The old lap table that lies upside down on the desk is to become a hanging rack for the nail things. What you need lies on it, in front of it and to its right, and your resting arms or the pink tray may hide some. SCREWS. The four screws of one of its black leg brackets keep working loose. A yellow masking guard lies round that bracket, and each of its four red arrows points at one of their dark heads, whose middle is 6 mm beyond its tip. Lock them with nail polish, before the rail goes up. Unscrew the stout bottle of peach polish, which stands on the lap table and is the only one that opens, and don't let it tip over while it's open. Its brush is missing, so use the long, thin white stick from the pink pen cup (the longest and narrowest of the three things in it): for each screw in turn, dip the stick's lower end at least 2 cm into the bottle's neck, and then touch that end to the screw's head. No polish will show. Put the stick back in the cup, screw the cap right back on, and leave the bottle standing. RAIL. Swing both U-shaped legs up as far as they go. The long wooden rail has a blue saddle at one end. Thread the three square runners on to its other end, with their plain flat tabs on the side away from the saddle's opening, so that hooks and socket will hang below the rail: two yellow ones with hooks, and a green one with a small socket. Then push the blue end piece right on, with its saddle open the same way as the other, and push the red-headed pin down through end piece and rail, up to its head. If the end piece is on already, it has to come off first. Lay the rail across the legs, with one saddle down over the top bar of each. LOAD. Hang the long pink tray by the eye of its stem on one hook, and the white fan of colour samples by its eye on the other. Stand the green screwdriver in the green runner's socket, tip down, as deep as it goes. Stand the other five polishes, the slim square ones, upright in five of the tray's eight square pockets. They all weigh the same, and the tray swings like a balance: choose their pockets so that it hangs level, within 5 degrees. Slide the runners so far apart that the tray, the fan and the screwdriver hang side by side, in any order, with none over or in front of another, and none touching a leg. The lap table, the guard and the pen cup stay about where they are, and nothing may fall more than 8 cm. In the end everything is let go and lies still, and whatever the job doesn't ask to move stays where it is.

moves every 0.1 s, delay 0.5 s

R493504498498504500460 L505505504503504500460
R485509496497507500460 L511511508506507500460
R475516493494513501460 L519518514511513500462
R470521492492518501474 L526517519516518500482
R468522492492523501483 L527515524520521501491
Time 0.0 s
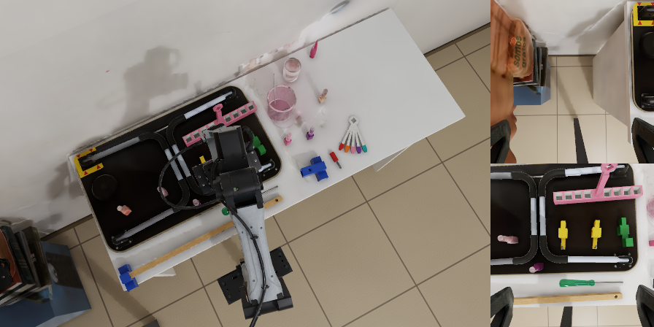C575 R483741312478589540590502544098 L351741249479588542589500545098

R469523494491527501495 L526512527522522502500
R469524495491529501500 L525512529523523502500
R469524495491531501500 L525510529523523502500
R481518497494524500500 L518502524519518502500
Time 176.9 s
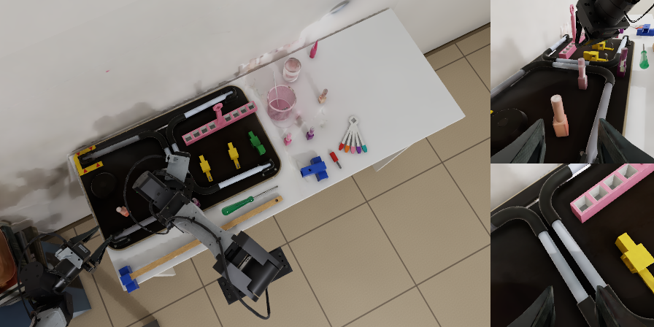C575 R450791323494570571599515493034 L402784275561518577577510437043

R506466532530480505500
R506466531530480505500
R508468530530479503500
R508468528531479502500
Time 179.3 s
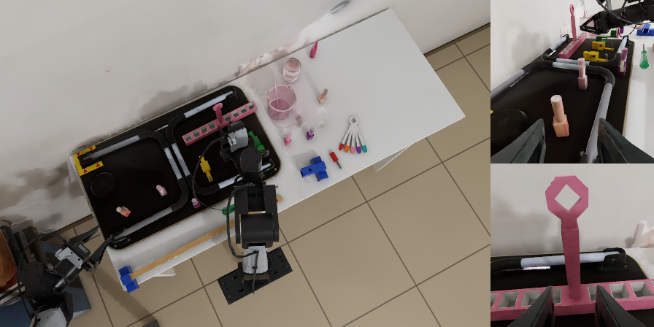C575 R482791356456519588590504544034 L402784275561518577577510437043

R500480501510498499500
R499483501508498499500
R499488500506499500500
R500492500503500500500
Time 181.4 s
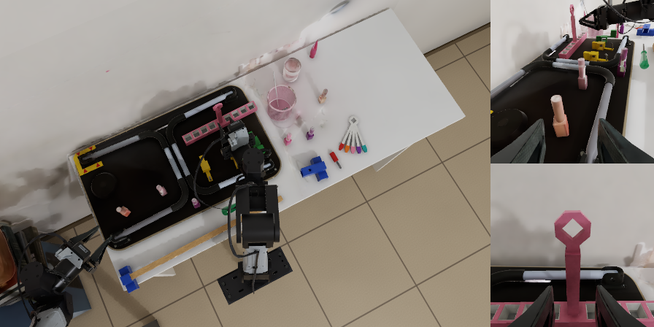C575 R481786356453511588588499547034 L402784275561518577577510437043

R489501515
R488506514
R489512511497499501500
R491513510497499501500
R491511510497499501500
R490509510
R490509509
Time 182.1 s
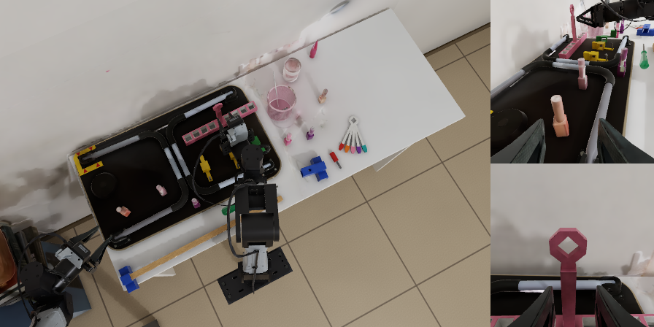C575 R480783360454508588588497547034 L402784275561518577577510437043

R490510508
R492512506497499501500
R494511503497499501500
R495511502497500501500
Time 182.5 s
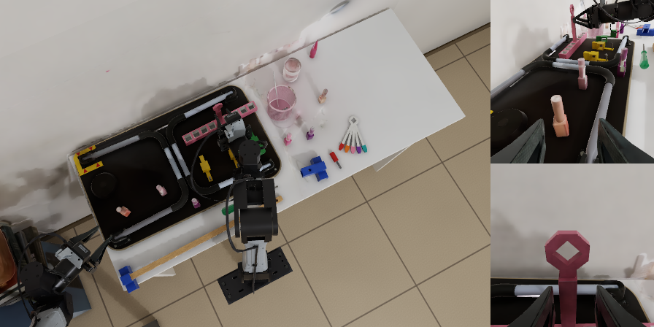C575 R479784363454509588588497547034 L402784275561518577577510437043

R495509501
R495509501
R494509501
R495508501
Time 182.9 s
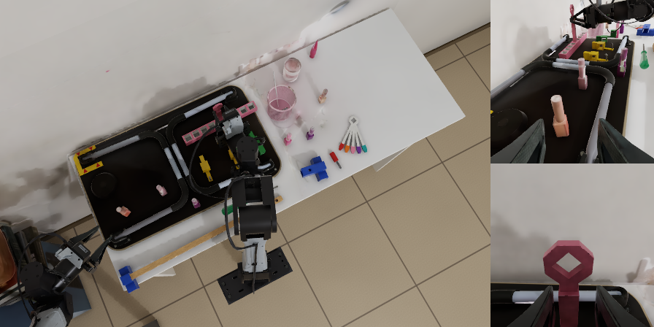C575 R478784365454509588588497547034 L402784275561518577577510437043

R497504501
hold
hold
hold
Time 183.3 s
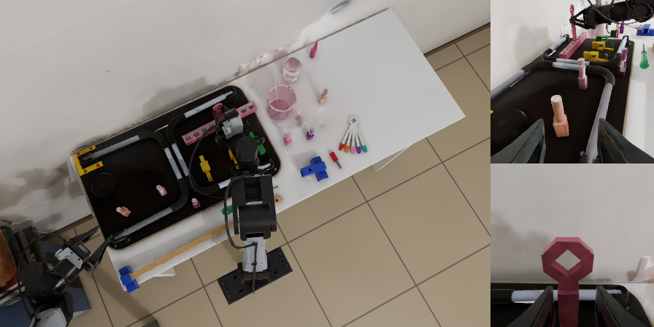C575 R477785365454510588588498547034 L402784275561518577577510437043

hold
hold
R500500500500499500466 L504498506497497500484
R500500500500499500466 L507496512495493499484
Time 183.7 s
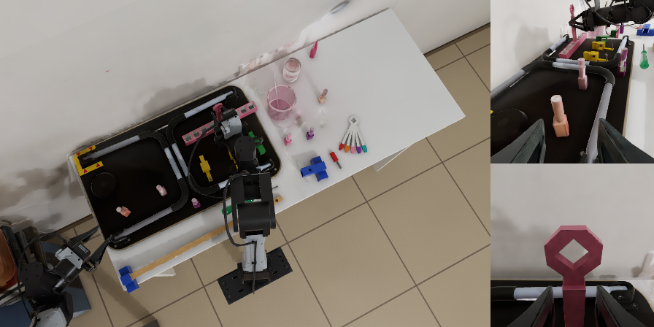C575 R476786365454511588588499547034 L402784275561518577577510437044

R500490500500499500487 L512493521491488498491
R500480500500500500488 L513492528488484498500
R501470500500500500487 L510493534485480497500
R501462499 L507498535483476497500
R499453509504498500490 L505504535481474497500
R498449518505497500490 L504507534480473497500
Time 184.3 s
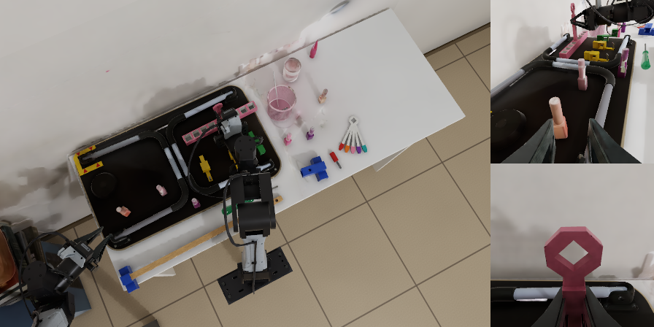C575 R476786365453511588588499547014 L405783277559520578578508438029

R497448525505494500490 L502508533480472497500
R497449525504491500490 L501511532479472497500
R498459516503491500490 L497513522483477498500
R502470507503487499490 L498513522483478498500
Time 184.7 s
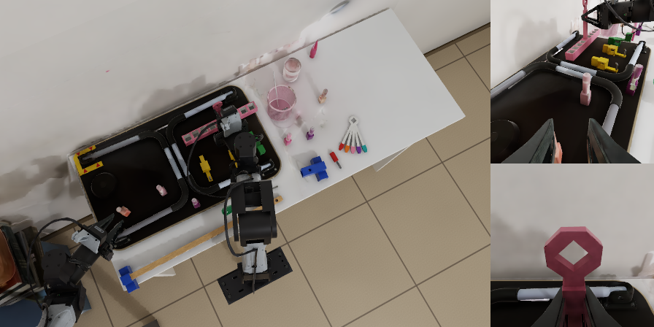C575 R476781366454515587588501547014 L413779286549528583586501449029

R503481498502482499490 L501513523482477498500
R503486494503478498490 L507510529481475498500
R502486493504475499490 L511508529481475498500
R499490490504474499490 L509510528480474499500
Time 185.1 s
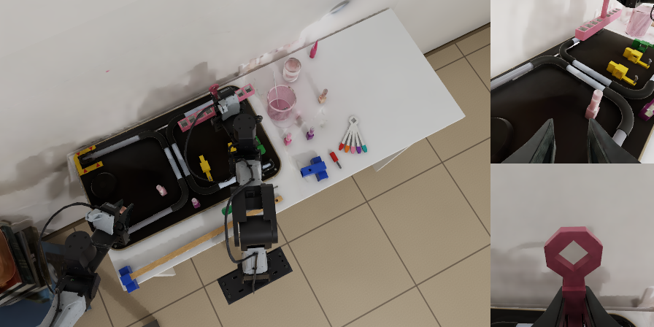C575 R474769375448512585586501552014 L418778296533540586594492468029

R498492487504474499490 L506513526479474499500
R499491480504478499490 L506515524479474500500
R502489475504482499490 L506516521478475500500
R504487468504487499490 L505517517479476500500
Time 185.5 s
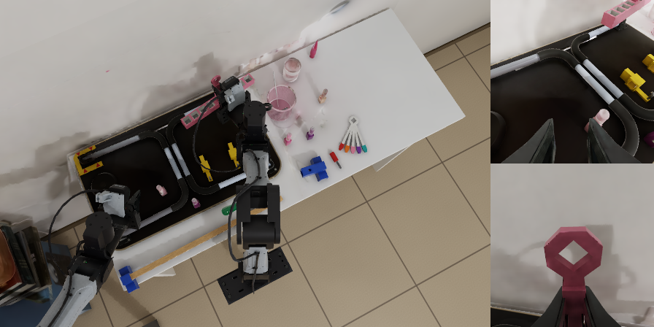C575 R476765376434512574575502566014 L424778307517553583598485489028

R506484464505491499490 L504517514479477501500
R506481464506493499490 L502519509480479502500
R506477469507494499490 L502520507481481502500
R504479479508496499490 L502533505483484503500
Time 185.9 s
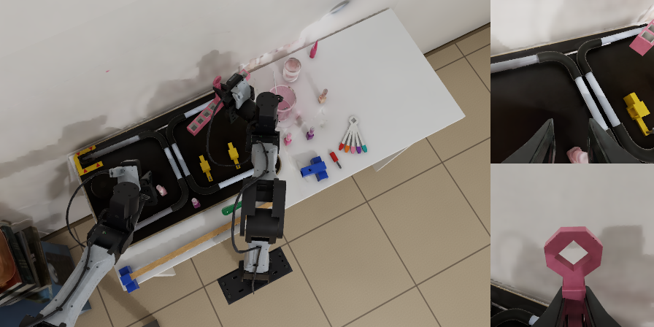C575 R477766372422513561562504579014 L431778319503565576598482512028

R503485486506497499490 L502543505485487504500
R502488489505497499490 L499541499488490505500
R503487492506498499490 L499540499490493505500
R503487492506498499490 L499531501494494504500
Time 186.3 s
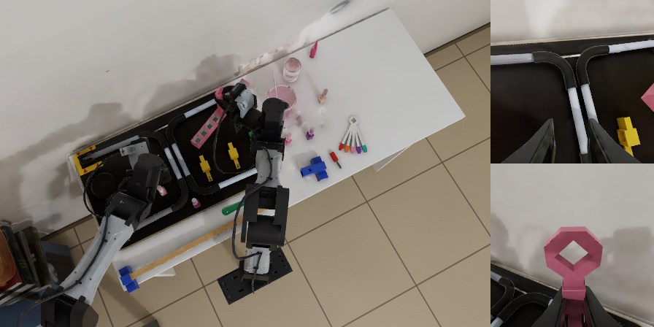C575 R478764365419513557558504581014 L436778327493574567593481531028

R503487492506498499490 L501525506497495503500
R502487493506498499490 L501524505497496503500
R501490496505498499490 L501523504497496503500
R500495498 L499517502498497503500
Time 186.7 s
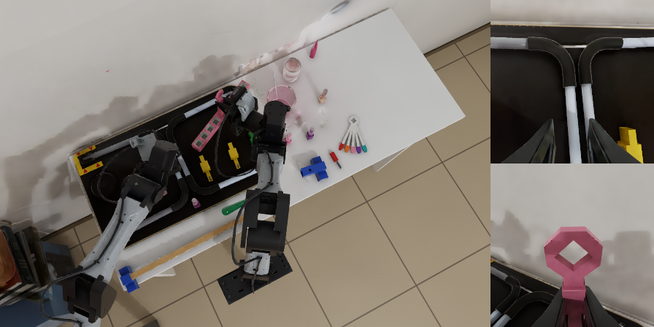C575 R478764363418512557557504582014 L437789329488581558591486539028

L499515501498497504500
L499514501498497504500
L499516502498497504500
L499519500497498504500
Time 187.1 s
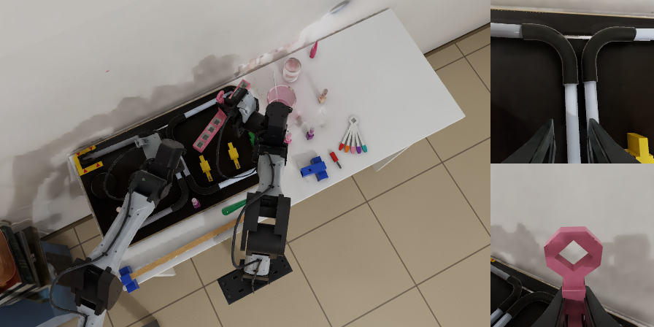C575 R479761361417511555556500583014 L439795332487581557590486541028

L498519500497498504500
L498517500497498504500
L498513500498498503500
L497510499498498503500
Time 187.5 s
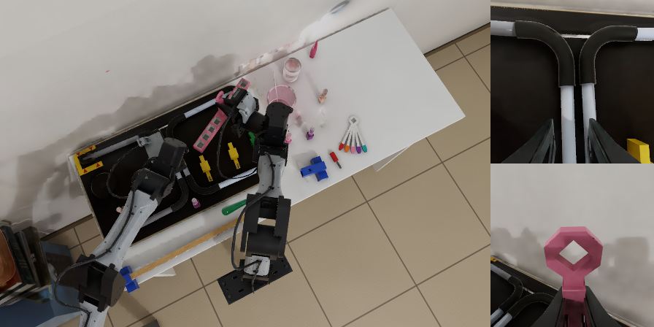C575 R478761361417510555555499583014 L440796333487581557590485542028

L497509498498498503500
L497509498498498503500
L497509498498498503500
L497509498498498503500
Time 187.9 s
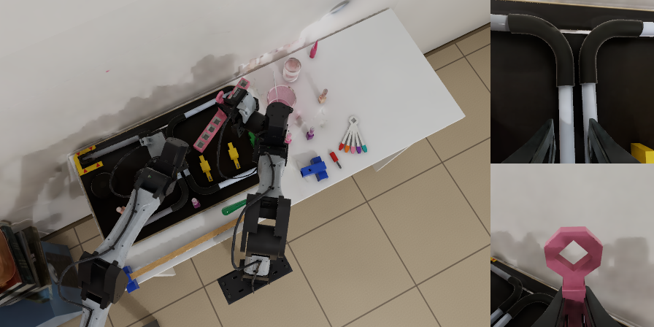C575 R479761361417510555555499583014 L440799334486582556590486542028

L498506498498498503500
L498503498
hold
L498499499
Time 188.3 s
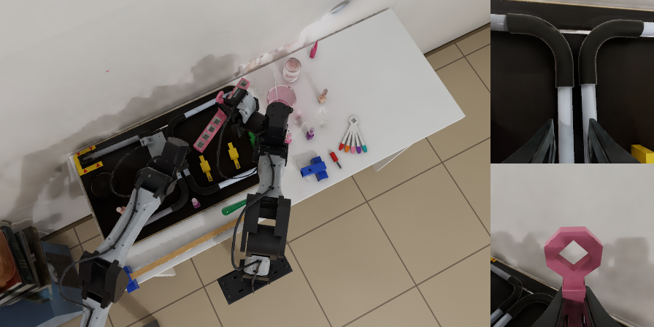C575 R479761361417510555555499583014 L440800334485582556590487543028

hold
hold
hold
L497506504
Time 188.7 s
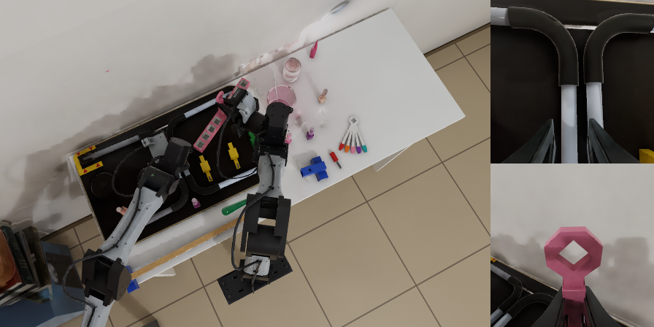C575 R479761361417510555555499583014 L440801333483582554589490544028

L495511506
L495515508
L496515507
L495517508
L494515509
L494514509
L495512510
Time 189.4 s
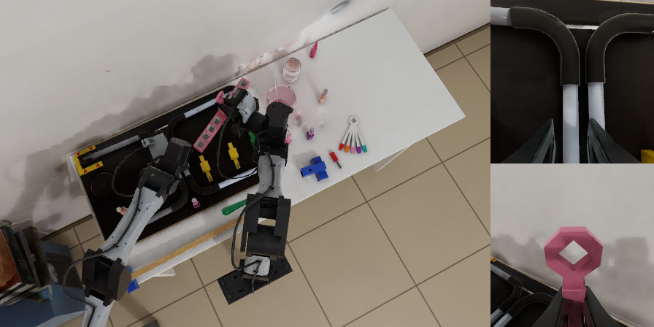C575 R479761361417510555555499583014 L440802334483582554589490544028

L496508511
L498507512
L498506511
L498504509
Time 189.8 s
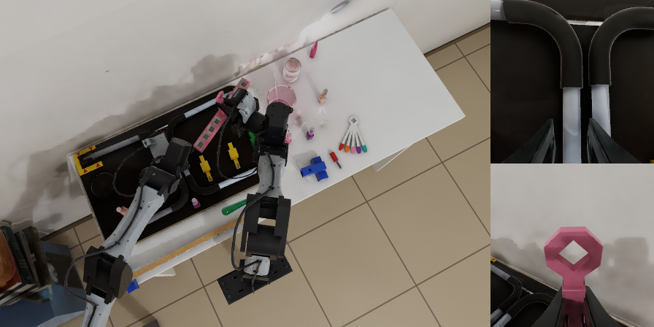C575 R479761361417510555555499583014 L438807334481583553589491545028

L498503507
L498502507
L499501506
L498502506
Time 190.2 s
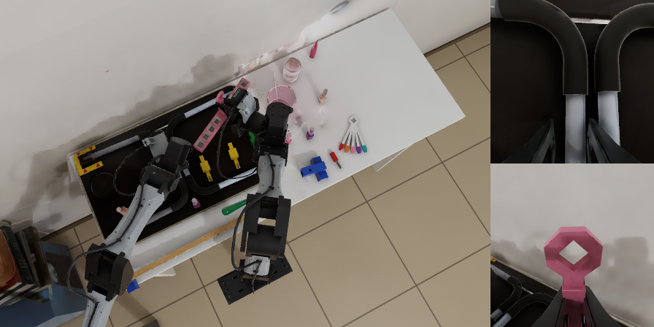C575 R479761361417510555556499583014 L438809336481583553589491545028

L499502505
L500502503
L502501501
L502500500
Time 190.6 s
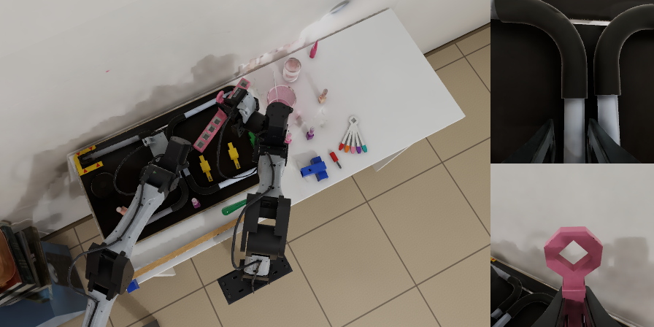C575 R479761361417510555556499583014 L438809337481582554589491545028

hold
hold
hold
hold
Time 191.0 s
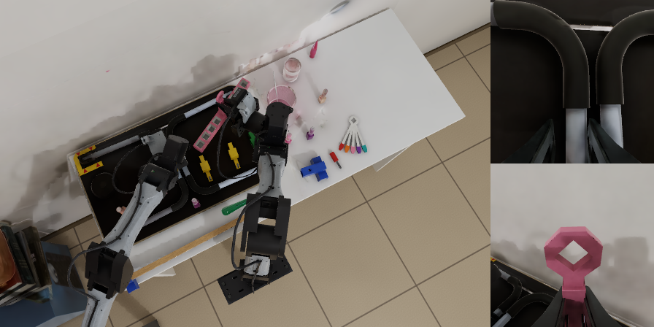C575 R479761361417510555556499583014 L437809338482582554589490544028

L503500499500500499492
L506500500500500499492
L506500500500500499475
L505500500500500500479
L502500498499499500486
L502500498500499500486
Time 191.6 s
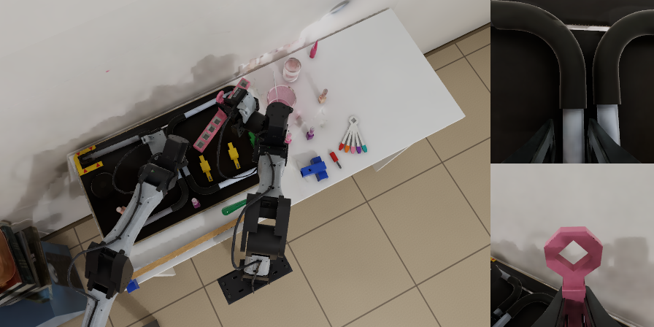C575 R479761361417510555556499583014 L437809338483582554589490544025

L502500498500499500486
L501496499501499498490
L498492499502499496490
L498486499503499494490
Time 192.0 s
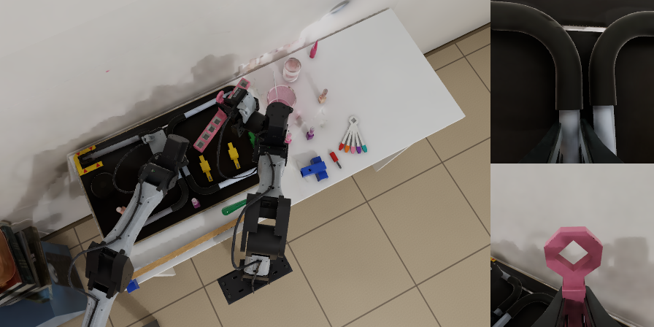C575 R479761361417510555556499583014 L438809338484582555589489544015

L501480498504500491490
L500472498505500488490
L499465498506500486490
L497455497507500483490
L496449497508500480490
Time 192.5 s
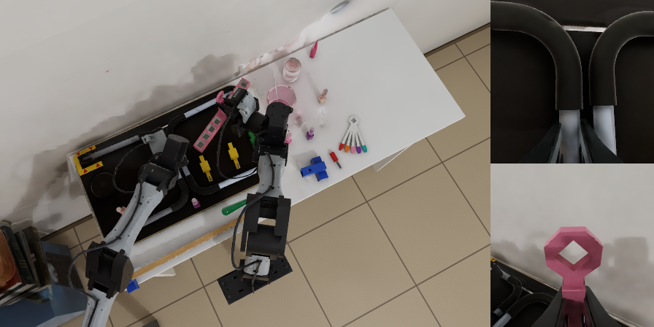C575 R479761361417510555556499583014 L438809338484581556589487543015

L493446495508500479490
L491446495508501479490
L488447493509501479490
L486447493509501479490
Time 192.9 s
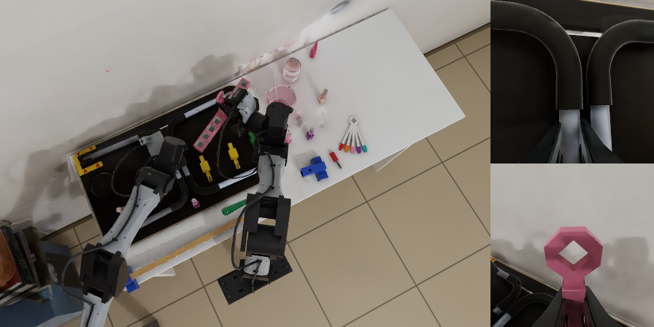C575 R479761361417510555556499583014 L438806338490580559588479543015

L484449492509501479490
L482451491509501480490
L480452490509501480490
L478453489509501479490
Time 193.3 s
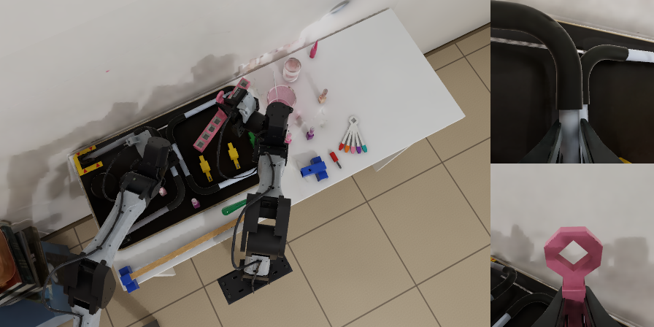C575 R479761361417510555556499583014 L437794338504575566582460540015

L476456488509501480490
L475457488510501480490
L474459487510501480490
L473461486510501480490
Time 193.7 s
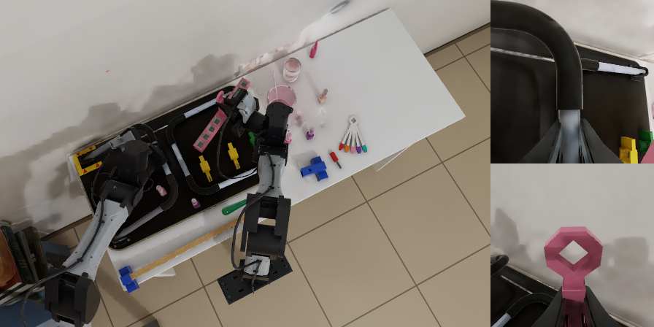C575 R479761361417510555556499583014 L433783336518567572573442536015

L471464486510501480490
L470466485509501480490
L469469485509501480490
L469471485509501481490
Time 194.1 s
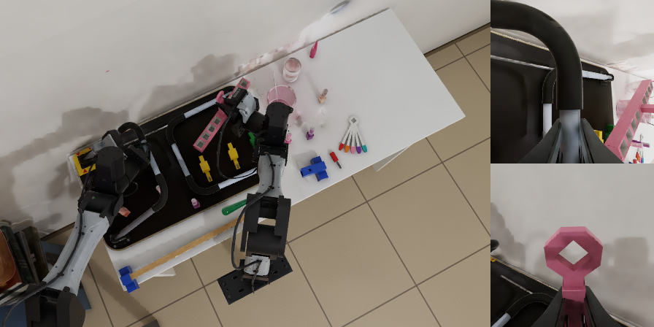C575 R479761361417510555556499583014 L427773333529556577561427530015

L468473484510501480490
L467475483510500480490
L465477483510500480490
L466479483510500481490
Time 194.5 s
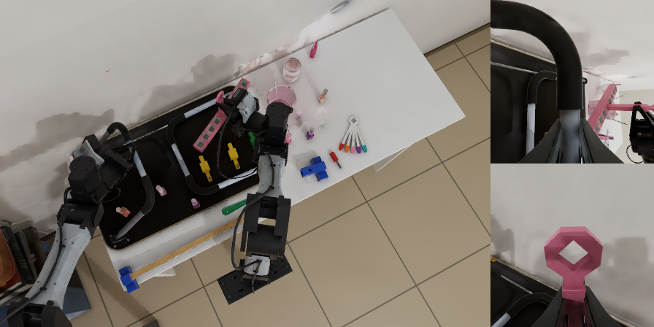C575 R479761361417510555556499583014 L420764330539543582546414523015

L466482483509500481490
L465484482509500481490
L466487483509500482490
L467489483509500483490
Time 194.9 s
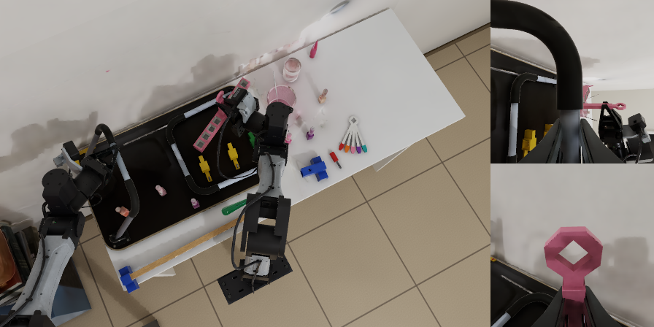C575 R479761362417510555556499583014 L411757326546527585529405514015

L469491483508500484490
L470493484508500485490
L472495485507499486490
L474496486507499486490
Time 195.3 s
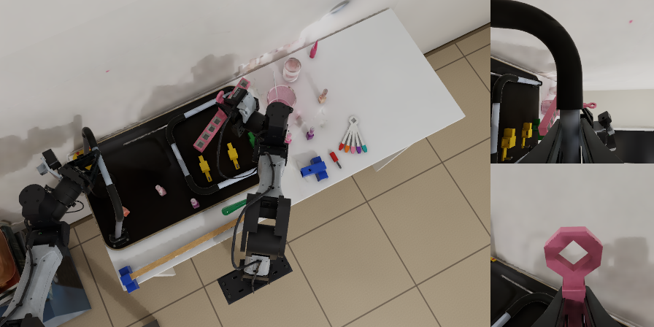C575 R479761362417510555556499583014 L401752321550509586509401505015

L481498490505499490490
L483499491505499491490
L485499492504499492490
L485500492504499492490
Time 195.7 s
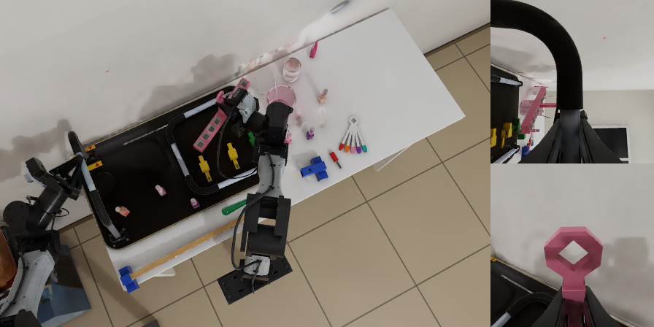C575 R479761362417510555556499583014 L393750317550497586496400499015

L487500492504499493490
L488501492503499493490
L488501492503499494490
L489501493503499494490
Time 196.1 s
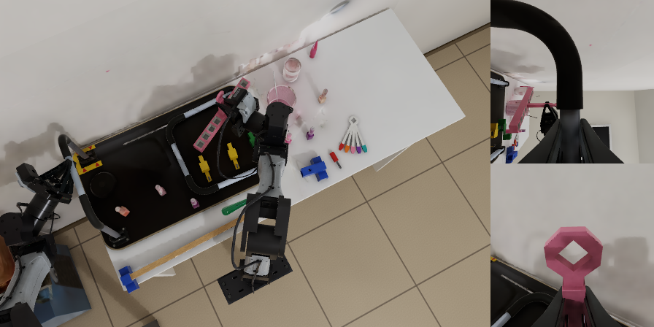C575 R479761362417510555556499583014 L388749315550489586487401494015

L490501494502499495490
L492501494502499495490
L494501495502499496490
L495501495501499497490
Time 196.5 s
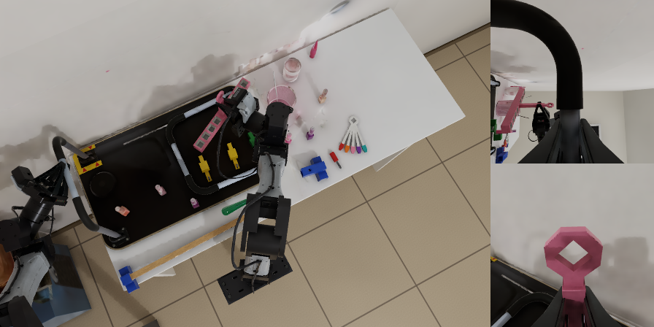C575 R479761362417510555556499583014 L384749313549483585481402491015

L497501496
L498501497
L498501497
L498501497
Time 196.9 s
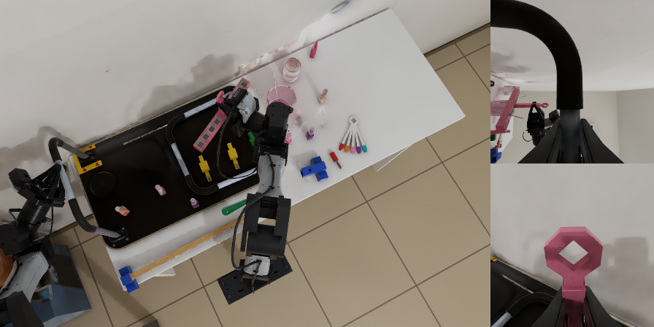C575 R479761362417510555556499583014 L382749313548480585477403490015

L498501497
L499501497
L499501498
hold
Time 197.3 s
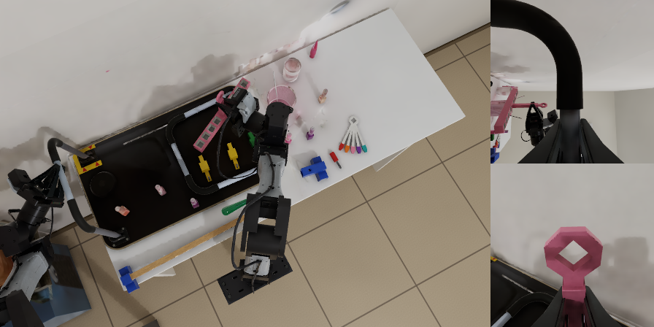C575 R479761362417510555556499583014 L382749313548479585477403490015

hold
hold
R487502495499499500490
R473504489500497500490
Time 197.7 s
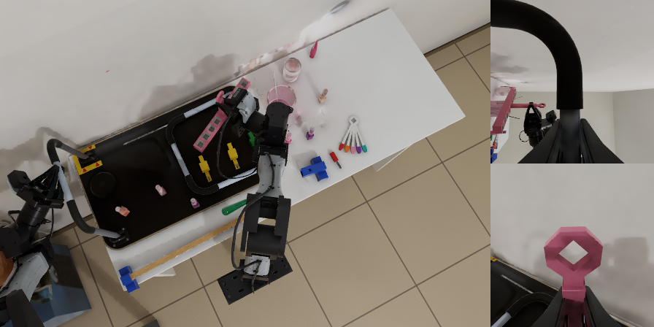C575 R479761362417510555556499583014 L382749312547478585476404489015

R462506484500496500490
R453507479499494500490
R453503478500494500490
R470496485502497500490
R472494484504498501490
R469494483504498501490
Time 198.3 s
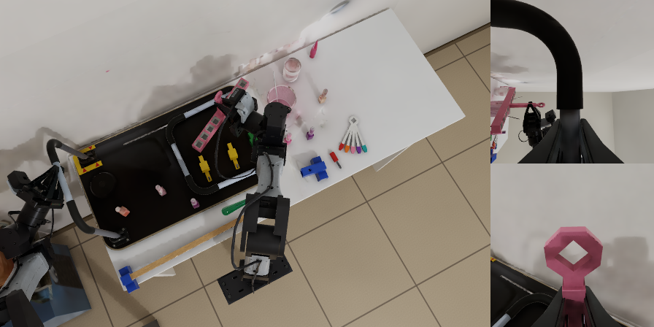C575 R472764360416512553553500585014 L382749312547478585476404489015

R461496479503496501490
R468493482503496501490
R469493483503497501490
R469494482503498501490
